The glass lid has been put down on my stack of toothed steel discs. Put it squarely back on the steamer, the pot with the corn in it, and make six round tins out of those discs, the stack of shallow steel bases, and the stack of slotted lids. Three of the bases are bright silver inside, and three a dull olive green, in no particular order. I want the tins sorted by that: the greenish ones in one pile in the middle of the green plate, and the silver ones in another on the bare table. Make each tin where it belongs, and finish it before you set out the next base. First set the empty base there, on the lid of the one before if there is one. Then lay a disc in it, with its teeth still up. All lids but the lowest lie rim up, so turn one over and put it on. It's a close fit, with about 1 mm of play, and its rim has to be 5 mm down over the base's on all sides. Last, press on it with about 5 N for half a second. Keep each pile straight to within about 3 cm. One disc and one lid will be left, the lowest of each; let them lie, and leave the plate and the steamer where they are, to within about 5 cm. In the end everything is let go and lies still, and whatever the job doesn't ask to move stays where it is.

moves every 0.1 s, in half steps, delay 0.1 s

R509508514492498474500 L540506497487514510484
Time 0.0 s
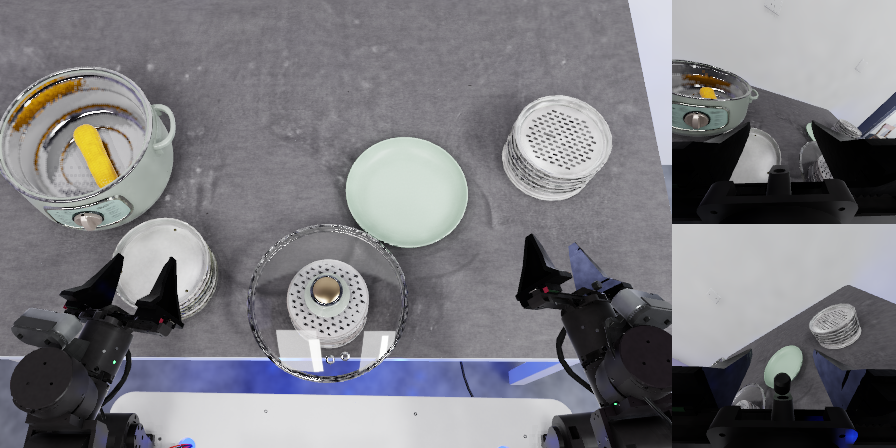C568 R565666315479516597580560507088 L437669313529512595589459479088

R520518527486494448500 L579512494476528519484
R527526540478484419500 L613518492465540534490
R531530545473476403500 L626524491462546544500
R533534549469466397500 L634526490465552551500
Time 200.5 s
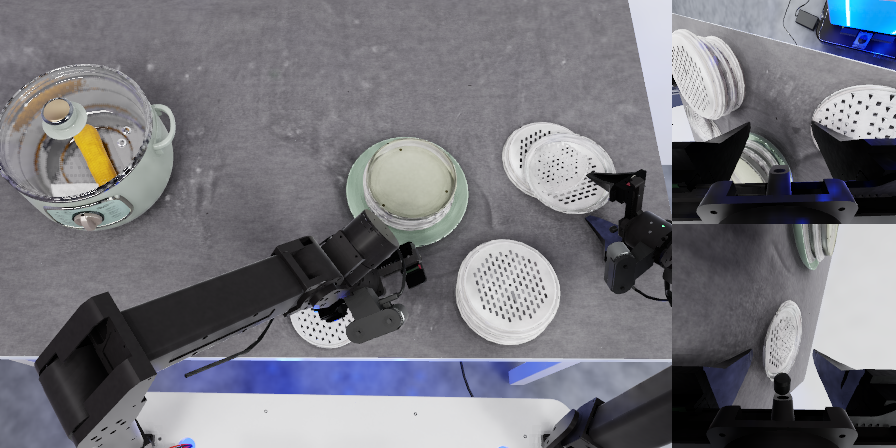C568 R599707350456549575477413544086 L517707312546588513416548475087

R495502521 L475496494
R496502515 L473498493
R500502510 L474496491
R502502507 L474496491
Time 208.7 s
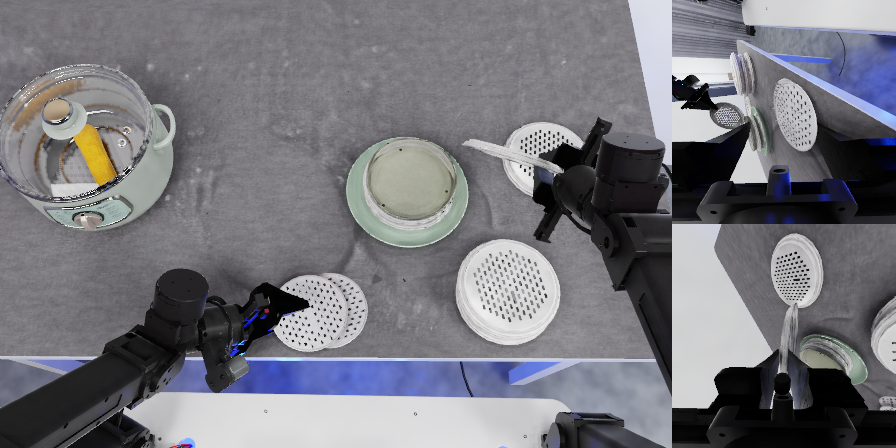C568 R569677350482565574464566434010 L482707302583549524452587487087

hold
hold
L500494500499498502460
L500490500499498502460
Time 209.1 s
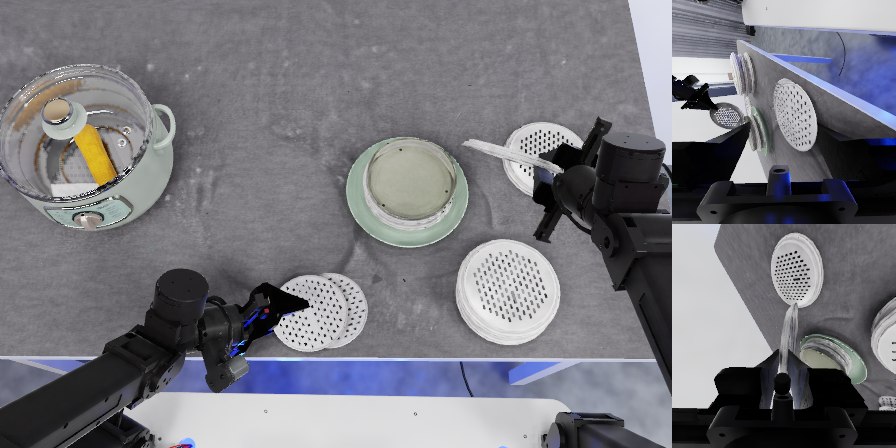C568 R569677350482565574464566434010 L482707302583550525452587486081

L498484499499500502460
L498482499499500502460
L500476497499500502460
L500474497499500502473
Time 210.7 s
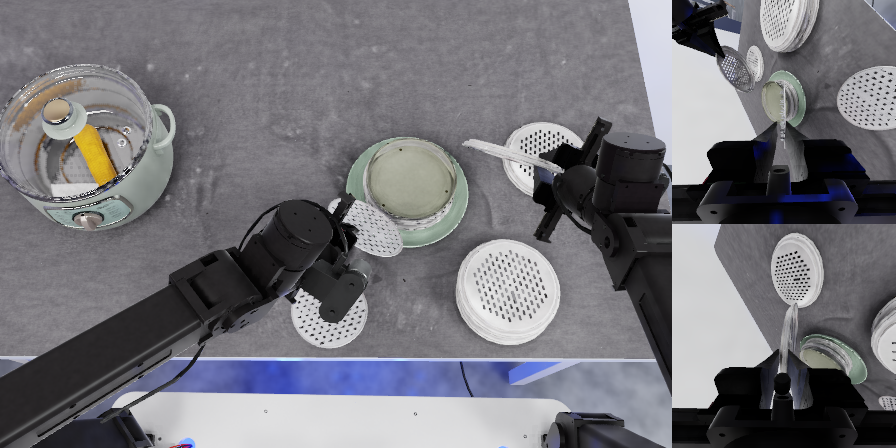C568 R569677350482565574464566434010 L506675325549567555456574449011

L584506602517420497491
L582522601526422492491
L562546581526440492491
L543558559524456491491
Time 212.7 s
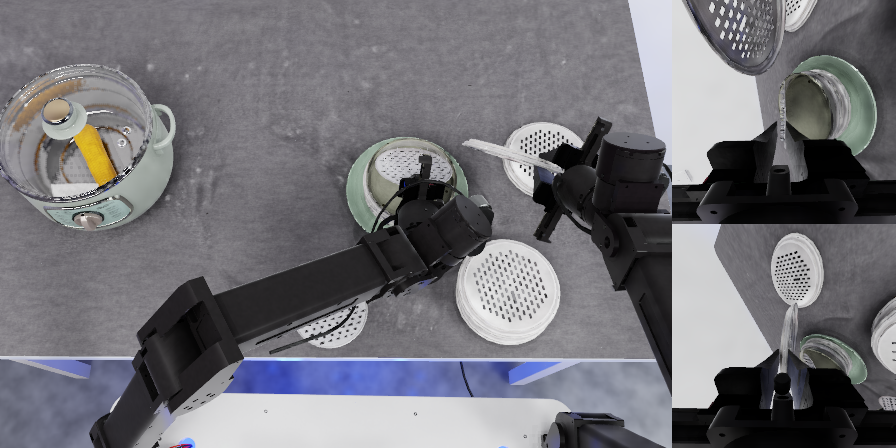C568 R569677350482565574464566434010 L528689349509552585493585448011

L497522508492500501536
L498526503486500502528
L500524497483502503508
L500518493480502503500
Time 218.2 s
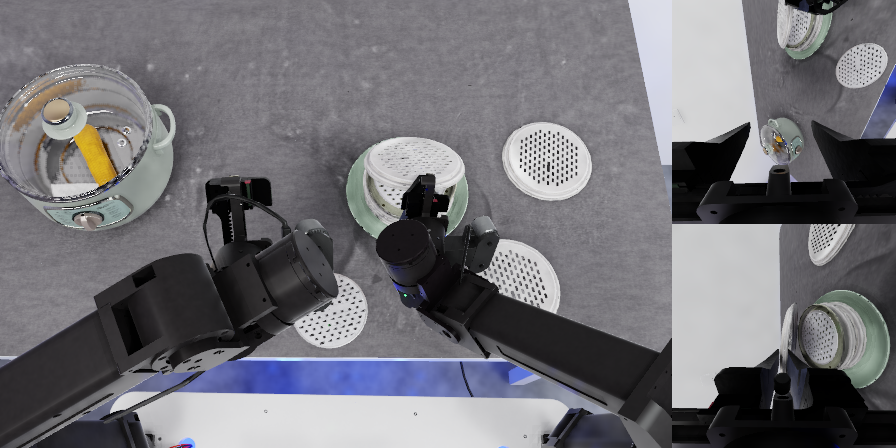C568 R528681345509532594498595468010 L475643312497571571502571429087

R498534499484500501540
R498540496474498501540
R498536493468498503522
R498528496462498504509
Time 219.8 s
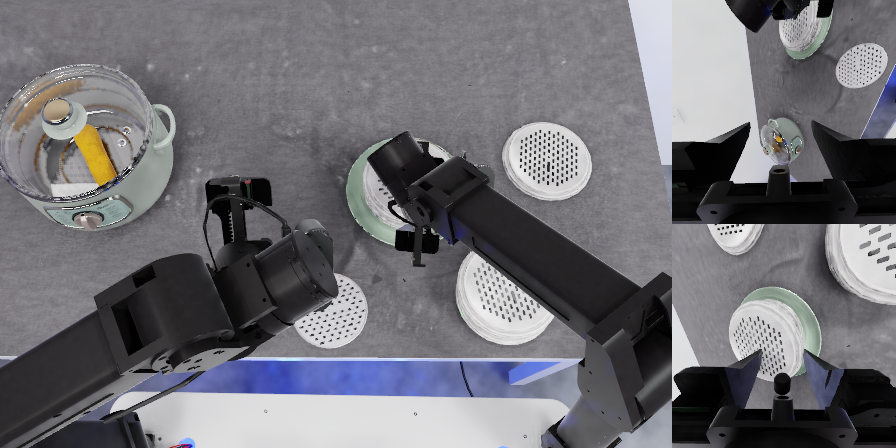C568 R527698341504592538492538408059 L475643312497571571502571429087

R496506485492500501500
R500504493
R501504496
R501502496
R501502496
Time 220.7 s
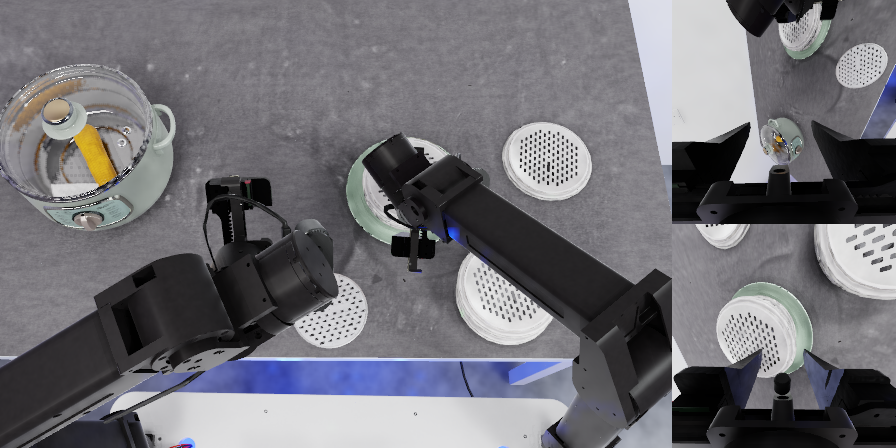C568 R526699339503594534492534406059 L475643312497571571502571429087

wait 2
R500502513
R502504524
R503504530
R502500531
R501498526
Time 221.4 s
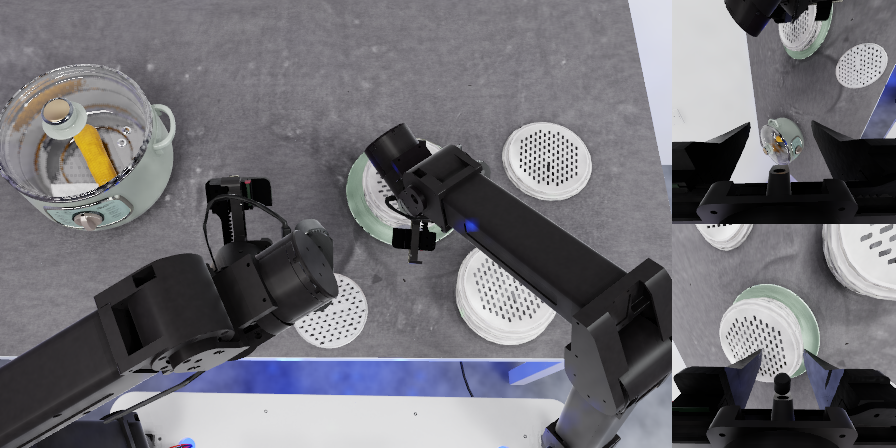C568 R526700343503594533491533406059 L475643312497571571502571429087

R501500518
R498494496
R497488478
R498468476
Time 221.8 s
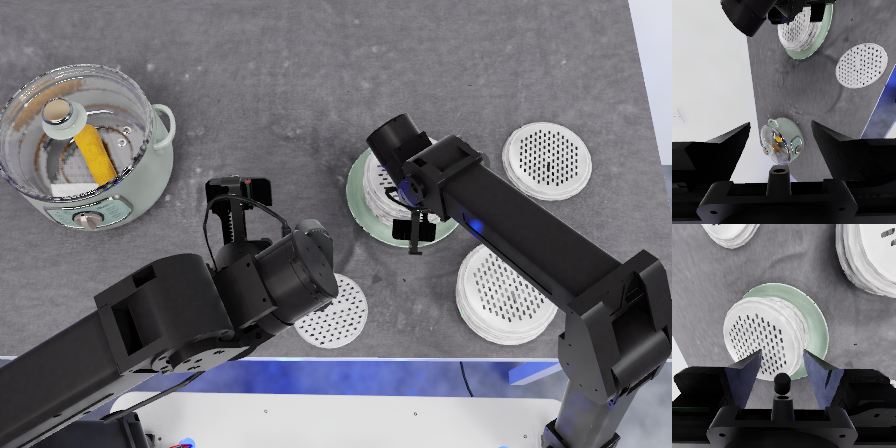C568 R526699345503594533491533406059 L475643312497571571502571429087

R499452484
R505458534
R507470575
R513506604
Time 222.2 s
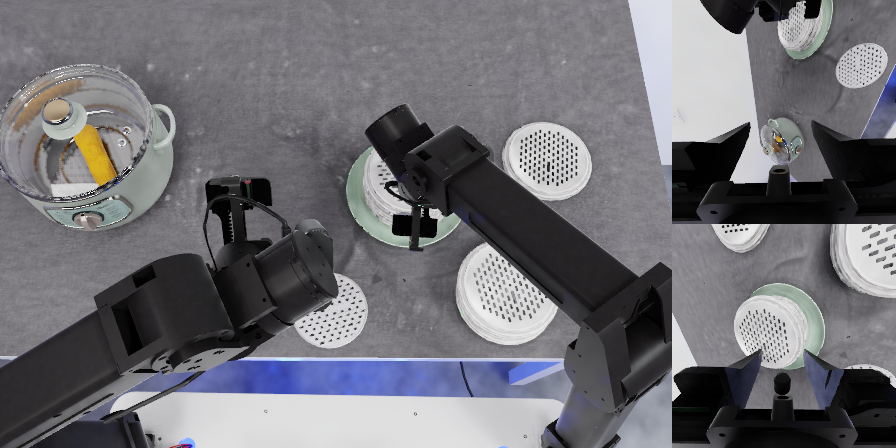C568 R526692347502594534491534406059 L475643312497571571502571429087

R513530607
R507526565
R503510522
R494496501
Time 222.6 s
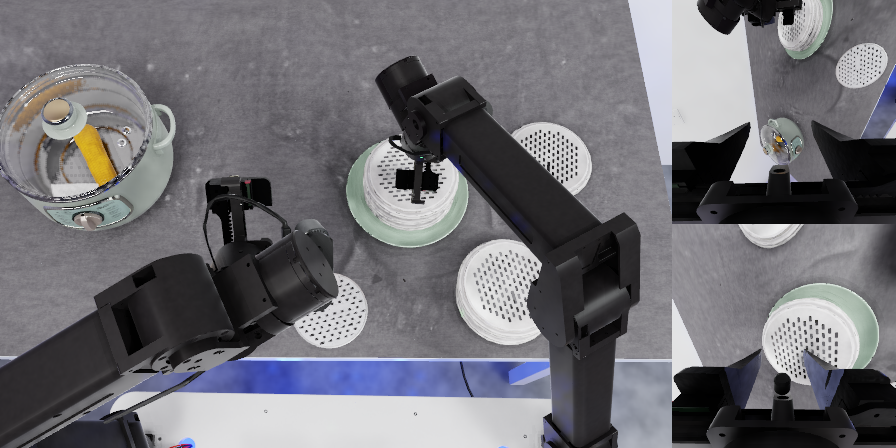C568 R528696363503594533490533406059 L475643312497571571502571429087

R496498499
R496498499
hold
hold
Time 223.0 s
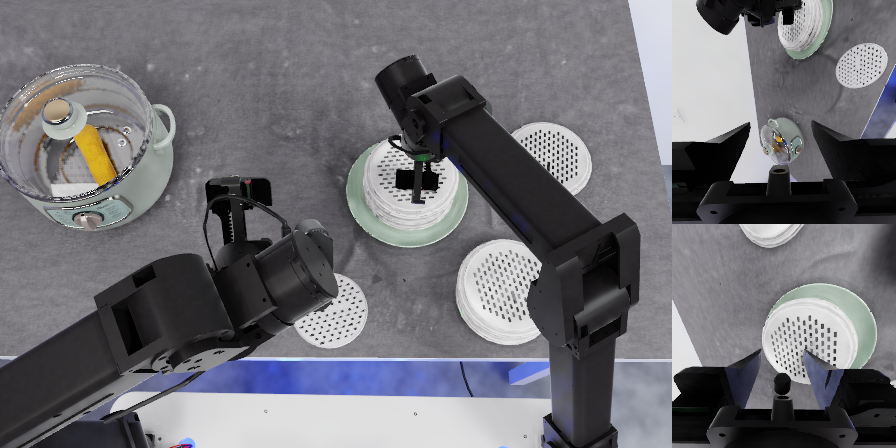C568 R528695363503594533491533406059 L475643312497571571502571429087

hold
hold
hold
R501502506500500500528
R502508511500500500528
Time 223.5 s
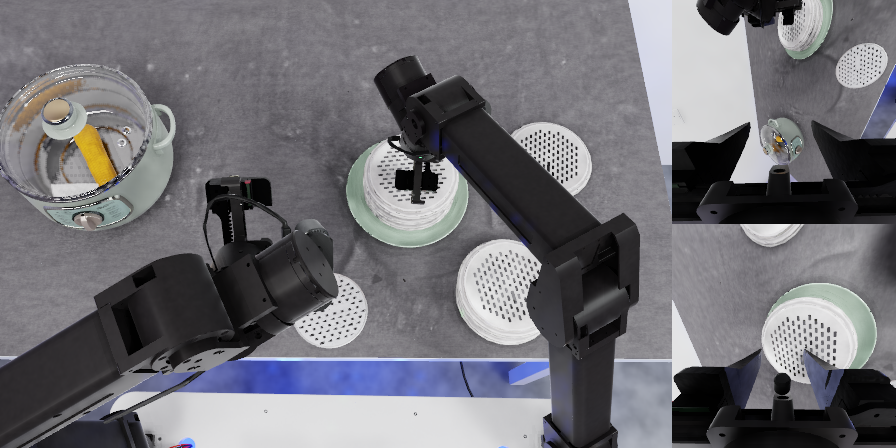C568 R528695363503594533492533406064 L475643312497571571502571429087

R500512513500500500517
R503512510
R502508504
R502508504
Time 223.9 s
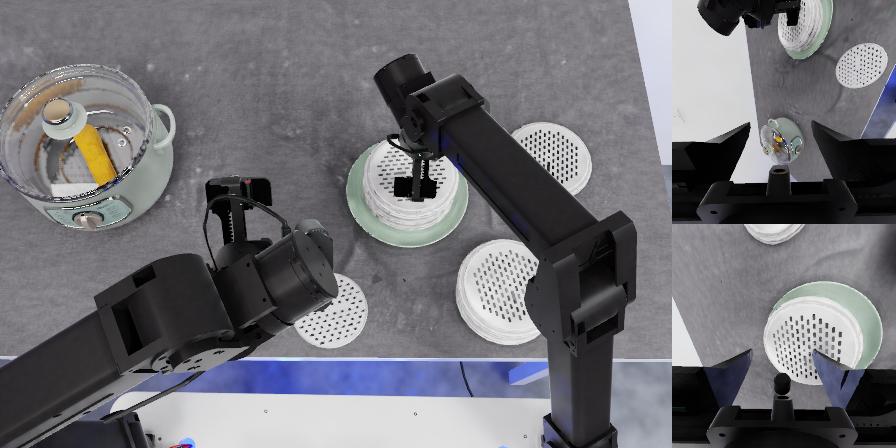C568 R528696364503594533492533406086 L475643312497571571502571429087

R503512502
R503514502
R503516502
R503514502
R503514502
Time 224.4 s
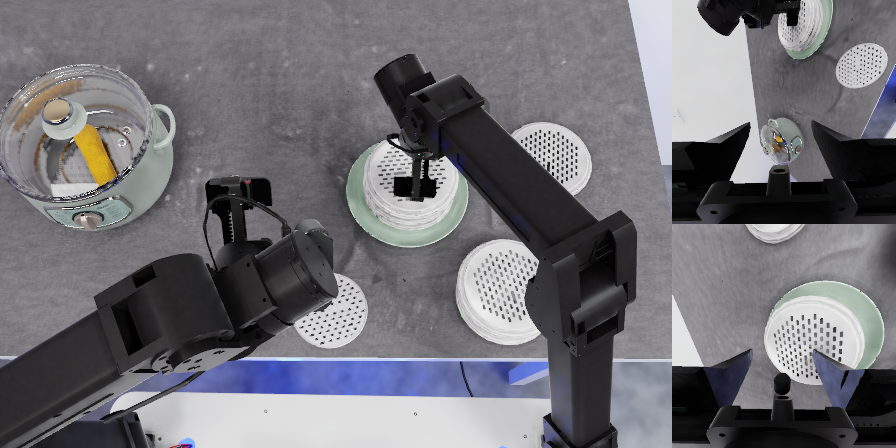C568 R528696364502594534492534406086 L475643312497571571502571429087

R504514501
R504516501
R504516501
R504516501
R504516501
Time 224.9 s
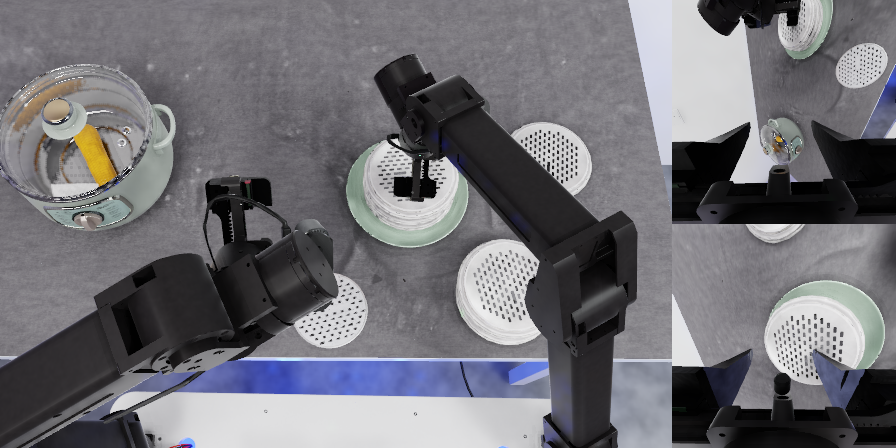C568 R528696364502594534492534406086 L475643312497571571502571429087

R504516501
R504516501
R504516501
R504516501
R504516501
R500500500500500500500
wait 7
R500492500
R500482500
R501460498
R501444498
R533440469498506499500
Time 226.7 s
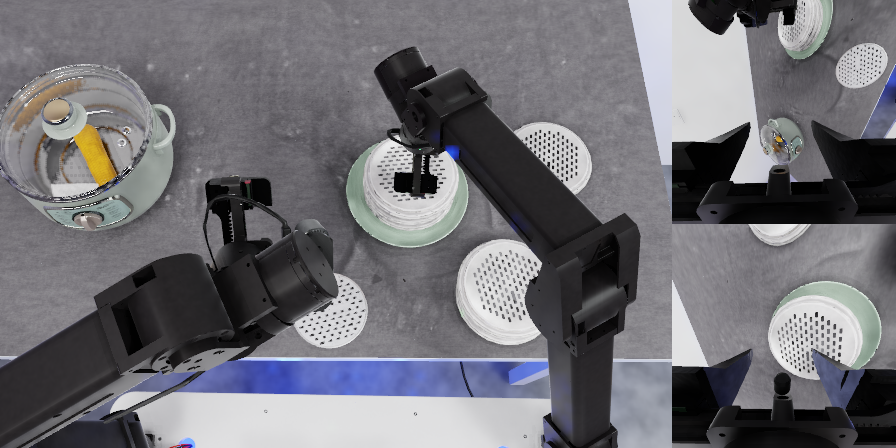C568 R527691365502594535492535407086 L475643312497571571502571429087

R567446440498510499500
R596440417498516499500
R603432415502520501500
R588440425502518501500
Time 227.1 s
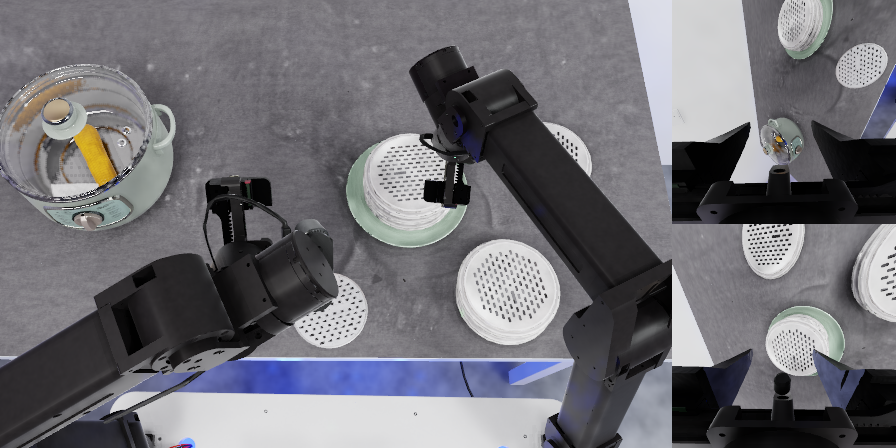C568 R539680353504594533487534407086 L475643312497571571502571429087

R575452436500514500500
R542474464498508499500
R517488483
R502498497
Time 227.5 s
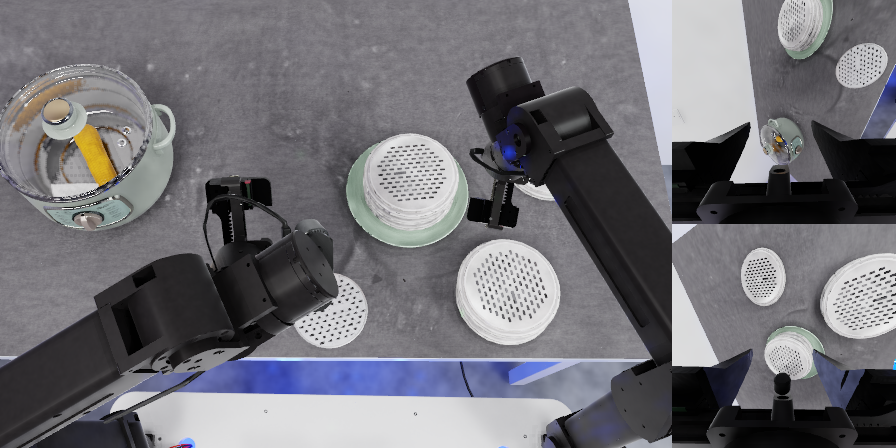C568 R551673344507594533480534408086 L475643312497571571502571429087

R501496498
R503496500
R503496500
hold
hold
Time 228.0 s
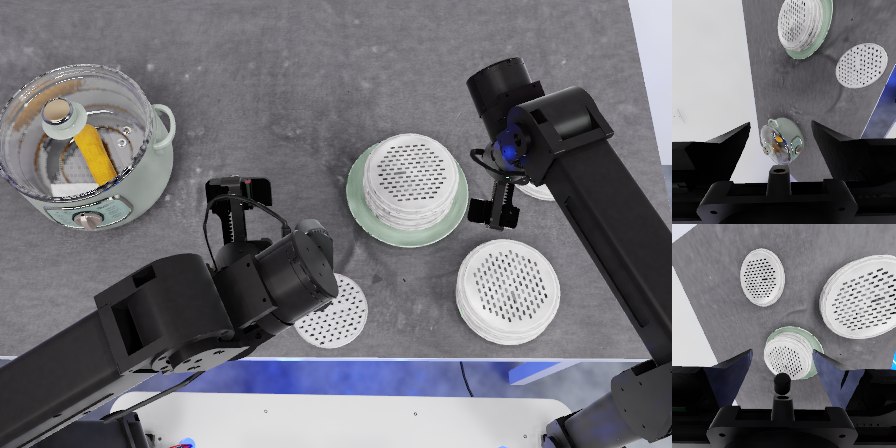C568 R551673343507594533480533408086 L475643312497571571502571429087

hold
hold
hold
hold
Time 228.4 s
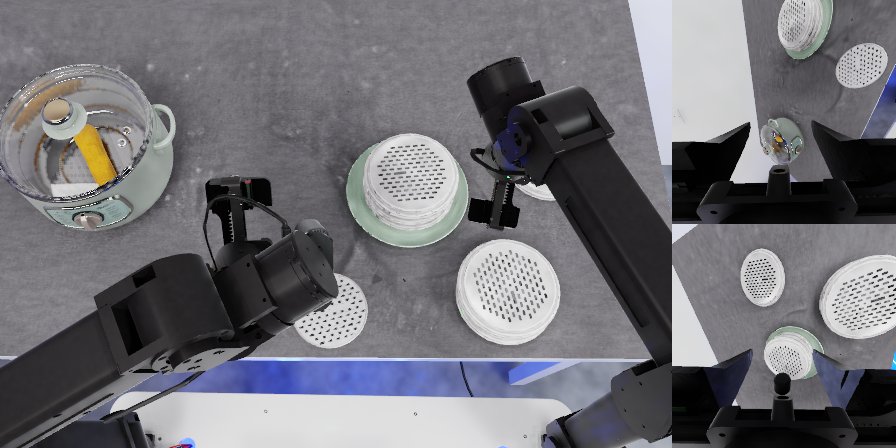C568 R551673343507594533480533408086 L475643312497571571502571429087

hold
hold
hold
hold
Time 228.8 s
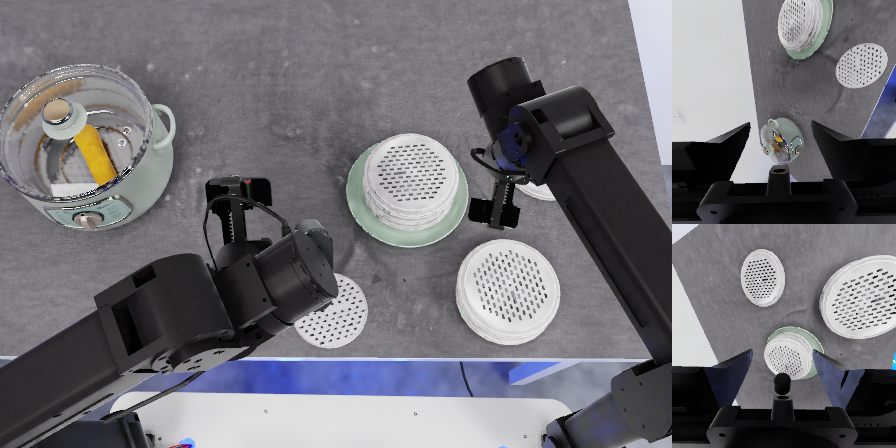C568 R551673344507594533480534408086 L475643312497571571502571429087

hold
hold
hold
hold
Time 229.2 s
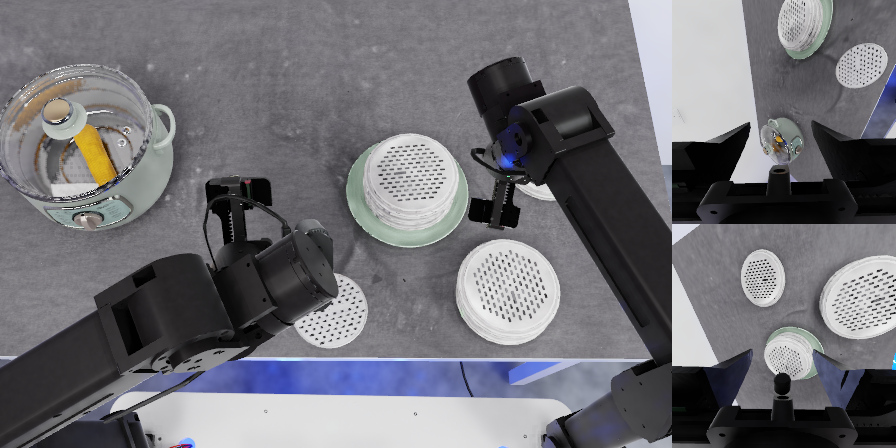C568 R551673344507594533480534408086 L475643312497571571502571429087

done
